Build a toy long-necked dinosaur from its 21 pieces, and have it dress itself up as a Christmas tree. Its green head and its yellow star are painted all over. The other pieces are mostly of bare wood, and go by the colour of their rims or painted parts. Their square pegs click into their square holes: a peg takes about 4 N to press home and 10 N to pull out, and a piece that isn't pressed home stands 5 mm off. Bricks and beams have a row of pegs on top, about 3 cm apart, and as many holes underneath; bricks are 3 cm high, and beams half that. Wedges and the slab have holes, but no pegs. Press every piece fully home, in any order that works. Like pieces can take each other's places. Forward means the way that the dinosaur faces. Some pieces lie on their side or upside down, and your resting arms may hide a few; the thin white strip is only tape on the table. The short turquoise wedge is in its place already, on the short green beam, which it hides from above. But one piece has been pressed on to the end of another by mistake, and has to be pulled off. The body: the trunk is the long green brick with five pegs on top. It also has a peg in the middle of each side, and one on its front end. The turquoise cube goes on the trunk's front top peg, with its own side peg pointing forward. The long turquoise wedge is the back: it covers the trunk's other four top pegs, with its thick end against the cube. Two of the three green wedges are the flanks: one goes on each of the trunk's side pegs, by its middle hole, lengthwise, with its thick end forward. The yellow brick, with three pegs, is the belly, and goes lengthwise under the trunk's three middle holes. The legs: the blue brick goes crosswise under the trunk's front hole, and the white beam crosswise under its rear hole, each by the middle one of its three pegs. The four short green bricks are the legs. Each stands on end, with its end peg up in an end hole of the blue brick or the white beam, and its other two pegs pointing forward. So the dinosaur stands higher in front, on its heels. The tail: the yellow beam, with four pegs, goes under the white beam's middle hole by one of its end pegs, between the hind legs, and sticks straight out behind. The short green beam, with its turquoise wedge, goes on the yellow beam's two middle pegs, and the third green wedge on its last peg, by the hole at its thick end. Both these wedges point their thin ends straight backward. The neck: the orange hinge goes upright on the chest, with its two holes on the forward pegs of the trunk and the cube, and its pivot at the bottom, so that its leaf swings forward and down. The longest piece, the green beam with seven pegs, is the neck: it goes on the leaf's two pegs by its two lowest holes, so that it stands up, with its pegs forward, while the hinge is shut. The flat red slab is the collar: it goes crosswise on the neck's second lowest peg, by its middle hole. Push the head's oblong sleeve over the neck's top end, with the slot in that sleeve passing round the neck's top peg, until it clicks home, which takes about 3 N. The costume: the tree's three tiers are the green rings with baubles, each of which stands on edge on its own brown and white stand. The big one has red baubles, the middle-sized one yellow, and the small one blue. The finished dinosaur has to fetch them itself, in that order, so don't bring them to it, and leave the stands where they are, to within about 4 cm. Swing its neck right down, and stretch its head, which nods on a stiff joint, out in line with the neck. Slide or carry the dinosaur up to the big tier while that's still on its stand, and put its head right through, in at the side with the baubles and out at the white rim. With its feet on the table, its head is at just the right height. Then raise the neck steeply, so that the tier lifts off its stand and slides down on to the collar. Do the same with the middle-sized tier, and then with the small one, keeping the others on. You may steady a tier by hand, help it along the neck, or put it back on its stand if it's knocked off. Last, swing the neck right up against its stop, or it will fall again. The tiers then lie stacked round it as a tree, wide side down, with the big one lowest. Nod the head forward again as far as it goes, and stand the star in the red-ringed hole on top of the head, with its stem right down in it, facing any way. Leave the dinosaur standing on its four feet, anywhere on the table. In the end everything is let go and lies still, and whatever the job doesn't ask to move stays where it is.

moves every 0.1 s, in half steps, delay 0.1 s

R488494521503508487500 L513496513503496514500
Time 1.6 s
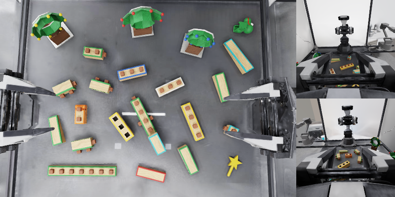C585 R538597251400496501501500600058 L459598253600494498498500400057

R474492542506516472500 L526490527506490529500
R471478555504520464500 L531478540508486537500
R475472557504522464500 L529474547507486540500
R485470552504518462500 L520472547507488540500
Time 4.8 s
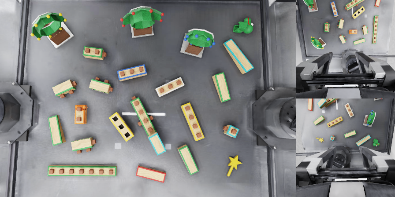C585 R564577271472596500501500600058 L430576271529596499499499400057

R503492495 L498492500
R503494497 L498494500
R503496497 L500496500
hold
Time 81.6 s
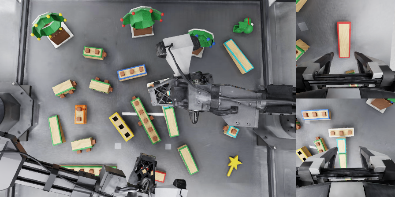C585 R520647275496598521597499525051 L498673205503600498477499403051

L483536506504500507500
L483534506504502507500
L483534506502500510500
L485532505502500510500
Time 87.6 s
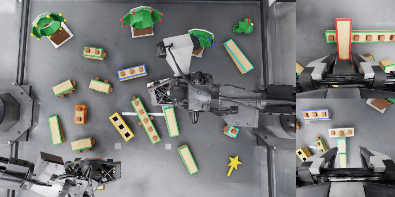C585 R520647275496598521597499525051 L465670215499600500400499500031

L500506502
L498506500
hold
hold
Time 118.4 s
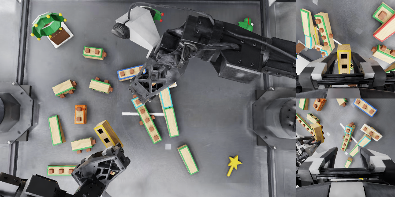C585 R499628269471593476559537572051 L477654229527584547418546466031

R449502437484470528500 L485462477538516477490
R449508437483470526500 L483464477538516477490
R449514437483470524500 L481468478540516477490
R449514437483468524500 L483472479540516477490
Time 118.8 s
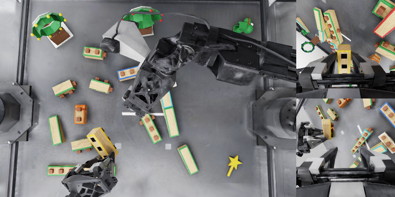C585 R491625259460584463537552577051 L474648225542568561423561485031

R449512437483468524500 L483472477540518477490
R450508439483470524500 L483474477540516479490
R448504438481470527500 L483472477540516479490
R446500438482470529500 L482472475540516477490
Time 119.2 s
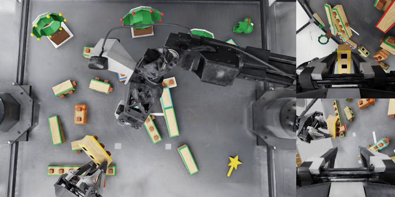C585 R485626251457575450516561577051 L471644222553550569429570504031

R444498441482470529500 L480472476540516477490
R446502438481468527500 L480472474540516477490
R448498438481468527500 L480470474542516477490
R449498437481468527500 L480470474540516475490
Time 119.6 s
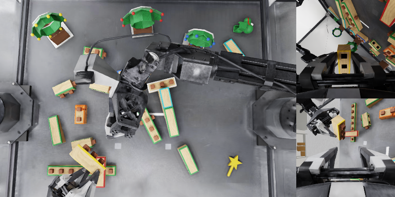C585 R477626242456562435491569572051 L467640218563526573438574527031

R465498452487480517500 L488478482527510482490
R468500458489482517500 L488480482525510484490
R469494460488480519500 L488480484525510484490
R468498458487480517500 L486480483525510484490
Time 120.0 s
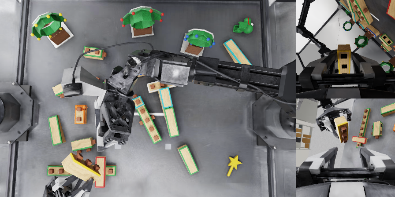C585 R470625234458552425472571565051 L465637215569506572448573544031

R478498466490486512500 L490484484516508488490
R481498469492488510500 L496488491508506492490
R481496471492488510500 L499492496503504493490
R482498473492488510500 L499494496503504495490
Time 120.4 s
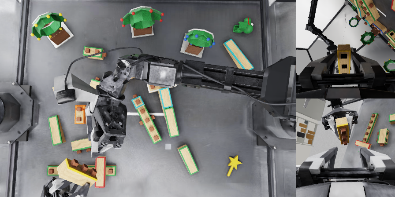C585 R467625231460547421464571560051 L464636213571499571451571550031

R482498475494488510500 L498494498503504495490
R484498475494488510500 L497494497
R484498475494490510500 L499494496
R488498472494488510500
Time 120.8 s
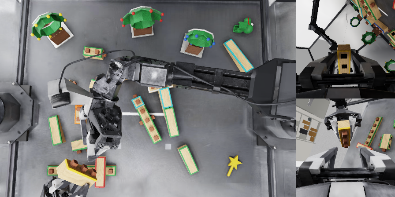C585 R465625229462543418458571556051 L464635213572498570453572551031

R489498480495492507500
R492496483495494505500
R495496487
R495496489
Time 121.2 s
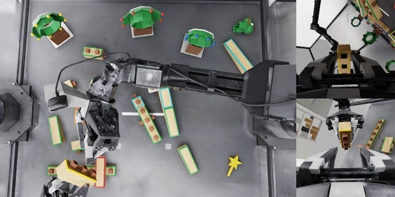C585 R464625227464541416454571554051 L464635213572497569453572552031

R497498488
R497498488
R498498490
R498498492
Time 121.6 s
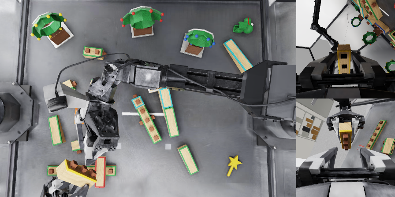C585 R464624226464540415453571553051 L464635213572497569454572552031

R499498496
hold
hold
hold
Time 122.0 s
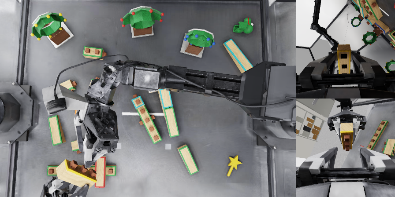C585 R464624225465539415452571552051 L464635213572497569454572552031

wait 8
R499502494
R497506486
R494508483
R493510477
R494508473
R494506473
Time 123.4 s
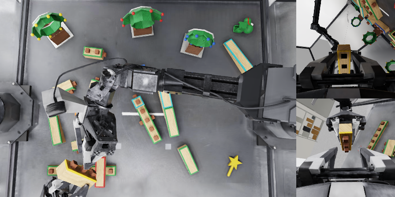C585 R463626224465539415453571553051 L464635213572497569454572552031

R493506477
R493506477
R493506477
R493506477502500500500
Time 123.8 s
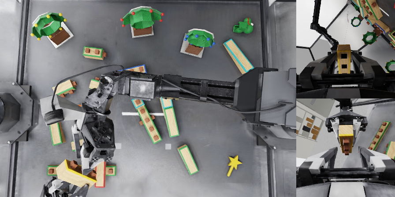C585 R461627220465539415452570553051 L464635213572497569454572552031

R496504482
R498506482
R496506482
R497506484
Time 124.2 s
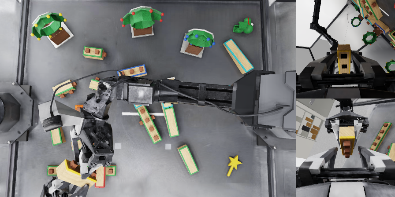C585 R460628218465540415452570553051 L464635213572497569454572552031

R496506482
R496504480
R498504482
R499504488
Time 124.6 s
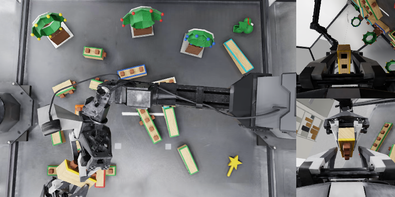C585 R460629216465540415452570553051 L464635213572497569454572552031

R500500492
R501500496
R499500496
R499498496
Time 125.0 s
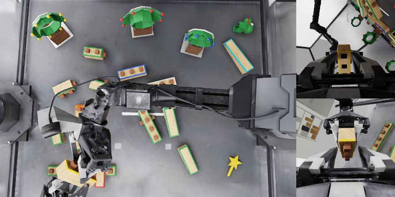C585 R459629215465540415452570553051 L464635213572497569454572552031

R501500496
R501500496500500500460
R501500496500500500460
R502502498500500498462
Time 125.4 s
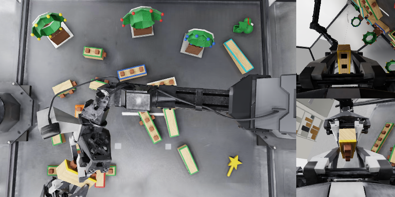C585 R459629215465540415452570553031 L464635213572497569454572552031

R502502500500500498470
R502500498500500500470
R502500500500500498470
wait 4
L498500500500498500522
L498500500500498500522
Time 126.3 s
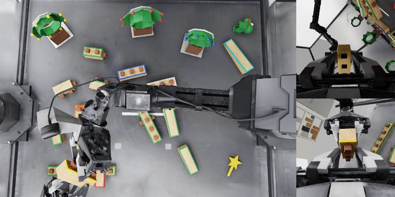C585 R459629215465540415453570553031 L464635213572497569454572552033

L500500500500500500519
hold
hold
hold
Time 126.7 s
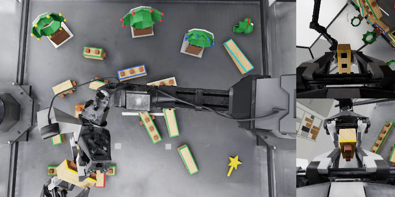C585 R459629215465540416453571553031 L463635213572497569454572552052

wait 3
R516512500510502488490 L482502483
R533526501521504475490 L464502467
R547526498528506467490 L448502458
R549512498530506469490 L440498458
R546504502529504473490 L433492486
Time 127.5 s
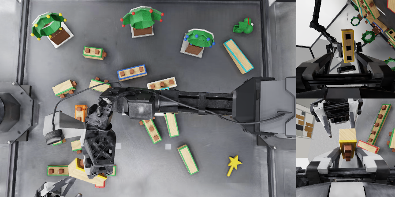C585 R466638214473557423470571563031 L456635207572497569454572552052

R542504505525504476490 L427488512
R534498505520504481490 L438484524
R534498505520504481490 L439478538
R534500505520504481490 L439476548
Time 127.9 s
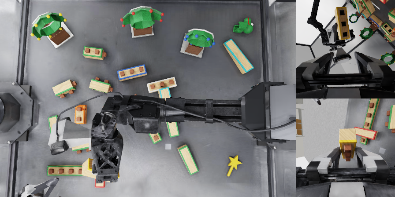C585 R472643214482571432483566573031 L445633209573497569454572552052

R532498505521504483490 L439478548
R535504503524504478490 L462486531
R542508505527504474490 L481494516
R546510502529504471490 L494498510
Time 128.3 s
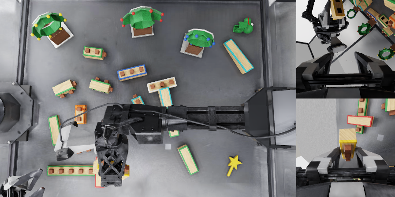C585 R478647214492580440494560580031 L438631214573497569454572552052

R544508505530506471490 L495498507
R542510505530506469490 L497498505
R542514505530504469490 L497498507
R542526507530504467490 L497498503
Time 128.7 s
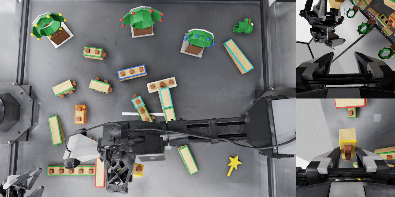C585 R489651214511589456509543590031 L438631215572497569454572552052

R542530507532506466490
R542534507531506465490
R542536505529506465490
R544540505529506465490
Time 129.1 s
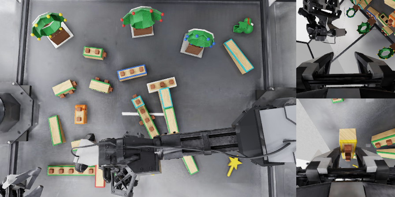C585 R496657215528591469519526595031 L438630215572497569454572551052

R542542507530506467490
R535542509527504472490
R527542511524504476490
R514542507515504486490
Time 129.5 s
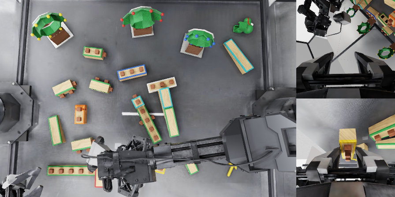C585 R504665215546587482525507597031 L438630215572497569454572552052

R505542505511502494490
R499538506506502499490
R500532508
R502528508
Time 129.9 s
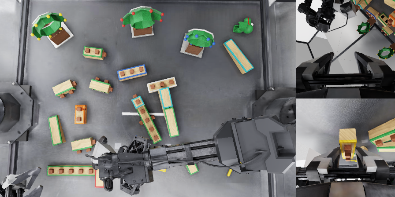C585 R506671215549586485526503597031 L437630215572497569454572552052

R501522506
R502520508
R500520508
R502522508
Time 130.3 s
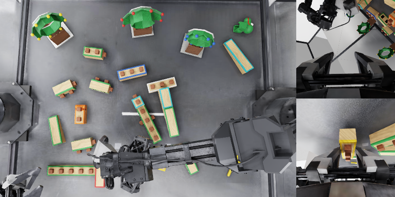C585 R506674215549586485526502596031 L437630215572497569454572552052

R502522508
R502516510
R502512508
R502508508
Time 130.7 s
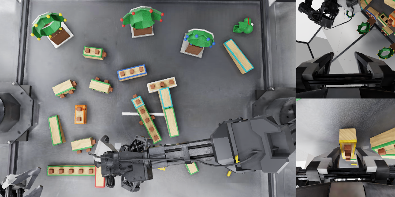C585 R506676215549586485526502596031 L437630215572497569454572552052

R502506508
R502508508
R502506508
R502504508
R501502504
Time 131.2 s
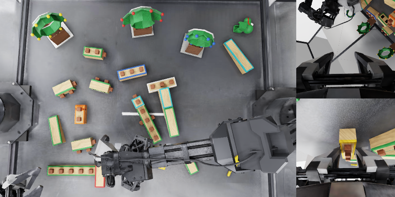C585 R506677215550586485526501596031 L437630215572497569454572552052

R501500504
hold
R498500502502500500522 L504508526486492501500
R500500502502500500522 L508518554472482502500
R498502502502500500518 L512522573464476504500
L516524581462472506500
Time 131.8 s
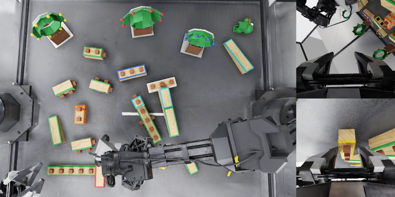C585 R506677216550586486526500597051 L438632222567507574450578538052

R486474503 L514524581462472506500
R473446506 L512526581460472505500
R467432519499504504500 L511526579460472505500
R470428533497506505500 L511528577460474505500
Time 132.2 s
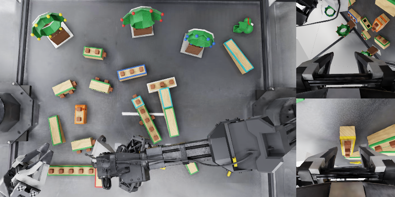C585 R504673216551585487525500597051 L440636234556525579444582514052

R480430549497510507500 L510526572464474504500
R488428558500512508500 L509524568466476503500
R492432549498510511500 L507520552474482504500
R500428549498508511500 L508518545476484503500
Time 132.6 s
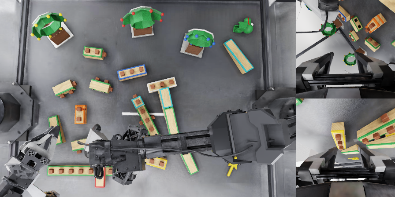C585 R501663225548586484531501595051 L442640247543545578443581485052

R510428555500508510500 L507518543479486505500
R513424561501510512500 L508520547477484505500
R510438547500508510500 L506514536482488504500
R515442550500508510500 L506514536482488504500
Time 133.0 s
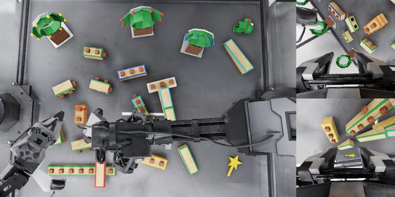C585 R503654234545587481536502593051 L443642254536555575444577470052

R524442552500508510500 L506518536480488504500
R529436559501510512500 L508520545477484505500
R521448549500508510500 L507516533482488504500
R527452549500508510500 L505516534482488504500
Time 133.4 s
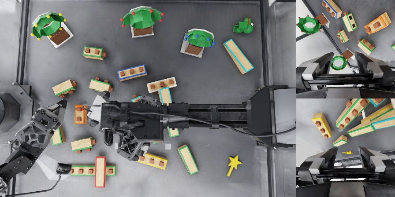C585 R507647243541589479541503591051 L444645261529565570446572456052

R535450550500508510500 L508516535480488504500
R543444554503510512500 L508518545477484505500
R531456547502510510500 L508514535482488504500
R536460545502510510500 L509514533482488502500
